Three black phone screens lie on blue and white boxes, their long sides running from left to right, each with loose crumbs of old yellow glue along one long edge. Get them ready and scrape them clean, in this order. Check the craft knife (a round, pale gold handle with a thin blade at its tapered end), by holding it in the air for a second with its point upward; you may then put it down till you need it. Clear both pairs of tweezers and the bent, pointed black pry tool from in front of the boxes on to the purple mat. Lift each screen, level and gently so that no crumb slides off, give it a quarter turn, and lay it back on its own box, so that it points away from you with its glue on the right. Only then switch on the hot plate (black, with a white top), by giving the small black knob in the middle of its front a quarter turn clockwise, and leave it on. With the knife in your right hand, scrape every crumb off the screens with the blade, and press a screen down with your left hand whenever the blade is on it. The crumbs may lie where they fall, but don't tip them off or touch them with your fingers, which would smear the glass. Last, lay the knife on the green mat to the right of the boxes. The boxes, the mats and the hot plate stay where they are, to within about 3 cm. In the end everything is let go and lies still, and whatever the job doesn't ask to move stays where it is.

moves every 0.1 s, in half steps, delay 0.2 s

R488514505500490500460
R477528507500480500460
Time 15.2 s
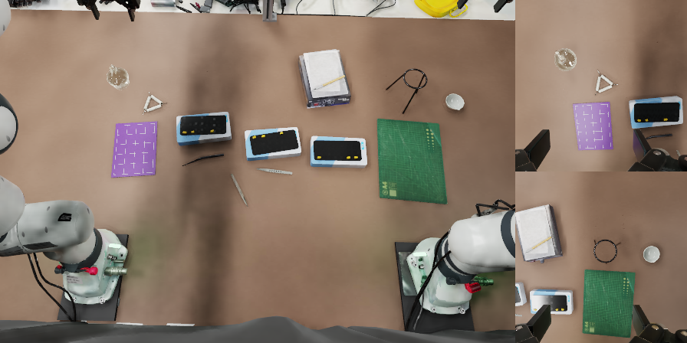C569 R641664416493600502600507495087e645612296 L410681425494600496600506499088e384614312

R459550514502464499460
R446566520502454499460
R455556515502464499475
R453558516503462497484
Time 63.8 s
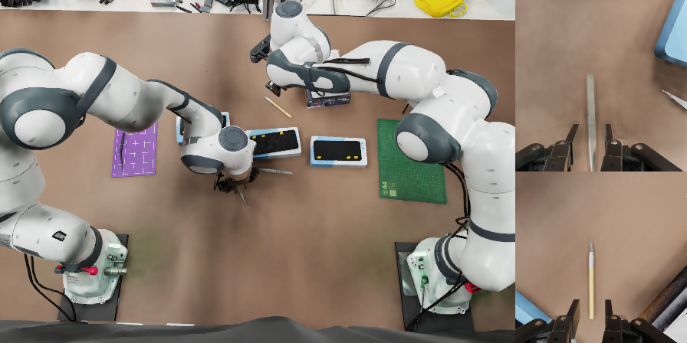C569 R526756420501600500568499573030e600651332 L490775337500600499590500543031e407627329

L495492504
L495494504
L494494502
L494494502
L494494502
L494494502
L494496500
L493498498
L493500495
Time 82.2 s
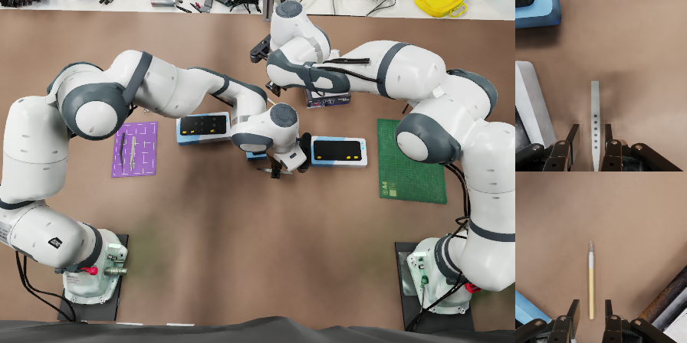C569 R526756420501600500568499573030e600651332 L522776355500600500486500401030e421647341

L489496496
L489500496
L490502495
L493502495
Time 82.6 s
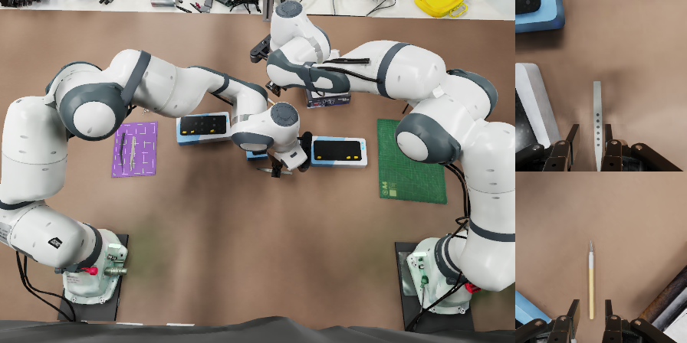C569 R526756420501600500568499573030e600651332 L522774355500600501486501401030e421646340

L495500497
hold
hold
hold
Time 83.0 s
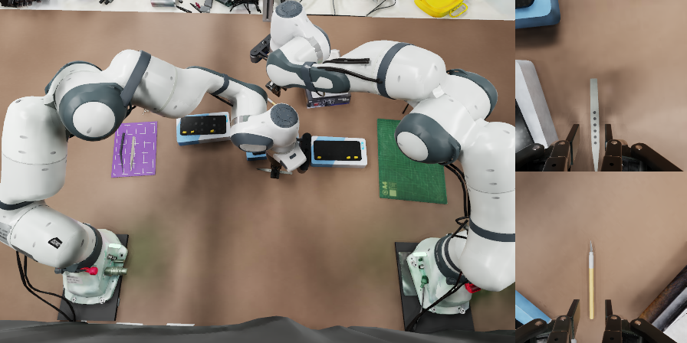C569 R526756420501600500568499573030e600651332 L521775354499600501485501401030e421646340

hold
hold
hold
L502500496
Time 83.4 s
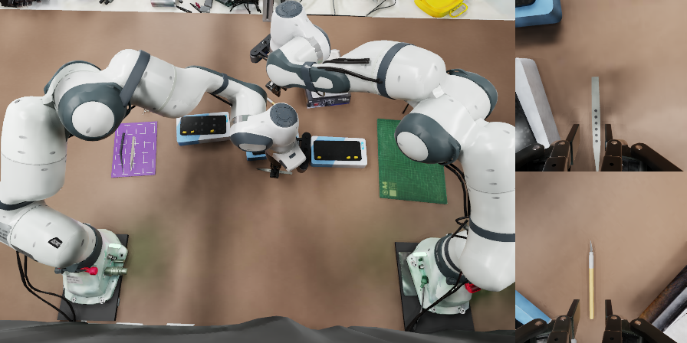C569 R526756420501600500568499573030e600651332 L521775355499600501486501401030e420646340

L502500496
L503500497
hold
hold
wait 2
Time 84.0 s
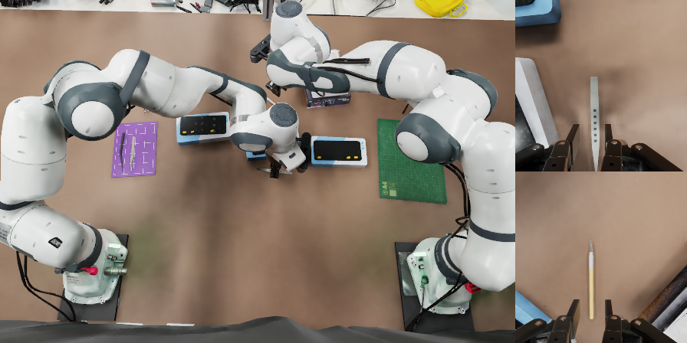C569 R526756420501600500568499573030e600651332 L521775355499600500486500401030e420646340

L506506500
L507512499
L508514501499498498500
L510518499
L511522501
L511526501
L511528501
L511528501
L511528501
L513528502
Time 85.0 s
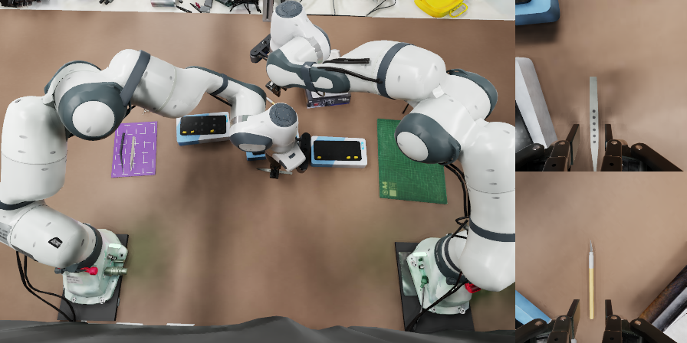C569 R526756420501600500568499573030e600651332 L520776354499600500486499401030e420646341

L513528502
L514528504
L514528504
L514528504
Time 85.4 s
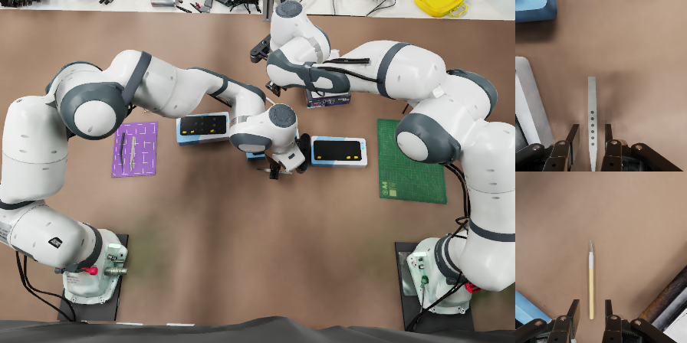C569 R526756420501600500568499573030e600651332 L520777354500600499487499401030e421647341

L515528505
L515528505
L515528505
L515530505
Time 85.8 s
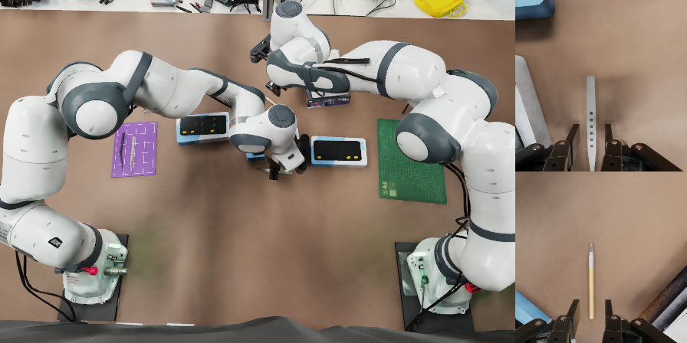C569 R526756420501600500568499573030e600651332 L520778354500600498487498401030e421647341

L515532505
L515536505
L515538505
L500500500500500500500
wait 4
L500500500
L500500500500500500470
L500500500500500500470
L500500500500500500471
L500500500500500500485
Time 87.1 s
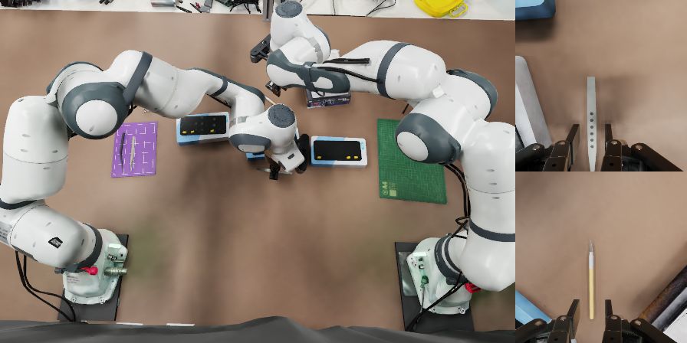C569 R526756420501600500568499573030e600651332 L520778354500600498487498401023e421647341

L500500500500500500493
L500500500500500500493
L500500500500500500493
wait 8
R508500494500510500540 L500474500
R514502486500520500540 L500448500
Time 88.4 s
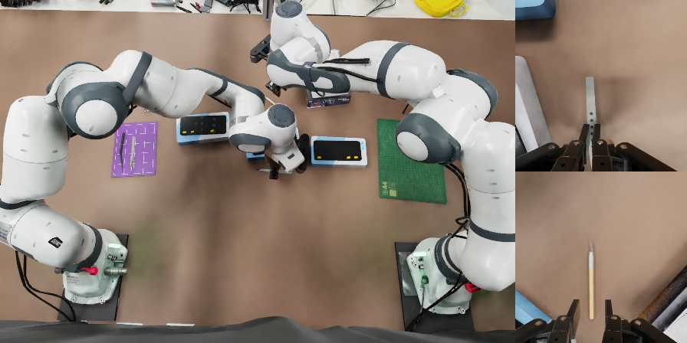C569 R526756420501600500568499573030e600651332 L520778354500600498487498401008e420647341

R525502476500536500540 L493422501501498502493
R532504470500546500540 L484402506501496502493
R528502474503538500531 L481420506
R529502473503538500519 L452438512503488503493
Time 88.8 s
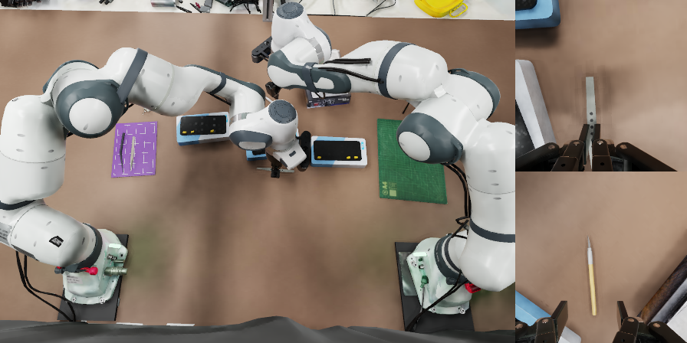C569 R528756418501600499575500566062e600649332 L521772353501600497488497401008e419645341

R528502471504540502507 L428458514503476503493
R525502474504536502500 L425474511501474502493
R526502472504540502500 L415480514501466502493
R528502471504542502500 L412482514503462500493
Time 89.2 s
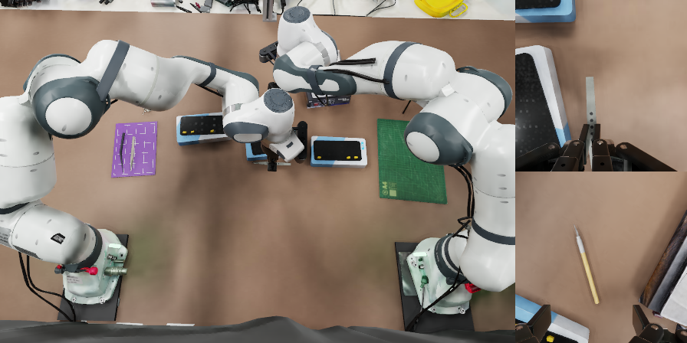C569 R532757413502600498587499549087e602644329 L514762355500600497497497400008e412637337

R525502474504538502500 L422482514503464500493
R526502472504540502500 L418482515504462499493
R528500471504542502500 L415480514504458499493
R523500475504538502500 L425480514504462499493
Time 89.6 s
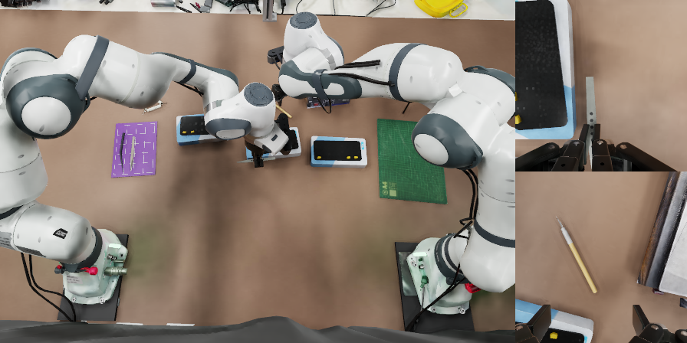C569 R536757410502600498594499534087e603640326 L503761357499600497512497401008e406631334

R525500474504540502500 L419480516506462498493
R526500472504542502500 L418480518506460498493
R522500476506538500500 L428480517506464498493
R523500475506540500500 L422480519507462499493
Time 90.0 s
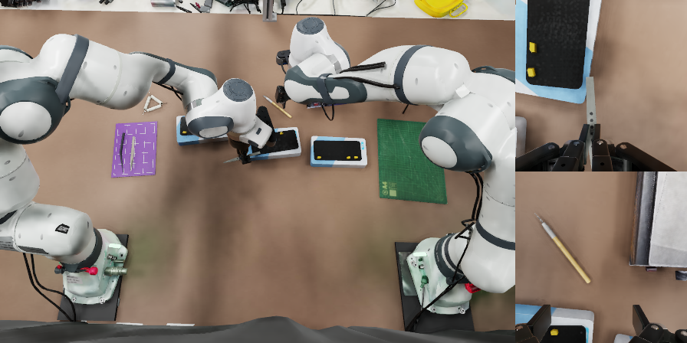C569 R540758406502600498599499515087e605636323 L491760359499600496530496405008e400625329

R524498472504542502500 L419480519507458499493
R520498475504538502500 L431482517507464499493
R523498475504538502500 L425482519507462499493
R523498475505542503500 L420482521507460499493
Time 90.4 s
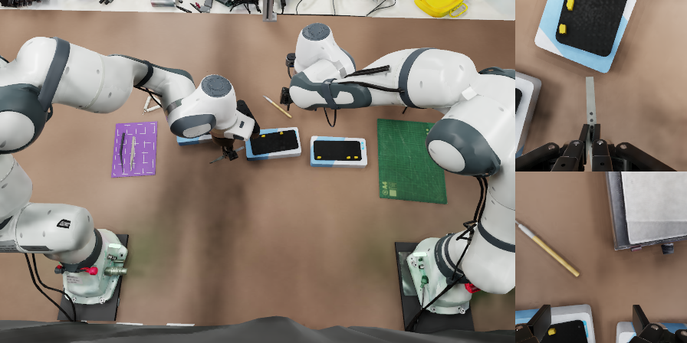C569 R544759402502600498600498496087e606633320 L479759361500600496548497412008e396620323

R520498478505538503500 L432482521507464499493
R520498475505540503500 L424484525508462501493
R522498473504542502500 L421484525508460501493
R519496476504536502500 L433484523510464499493
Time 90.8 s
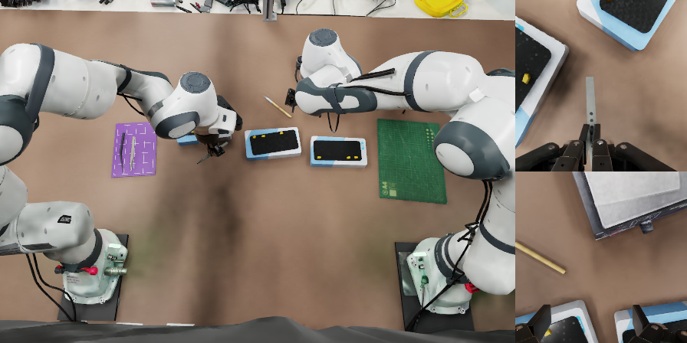C569 R549759398502600498597498475087e608630317 L466759363500600495565497424008e393616314

R520496478504538502500 L427484525510462499493
R522496476505542503500 L423486526510460499493
R519496479505538503500 L433486526510464499493
R519496476505538503500 L425486529508464501493
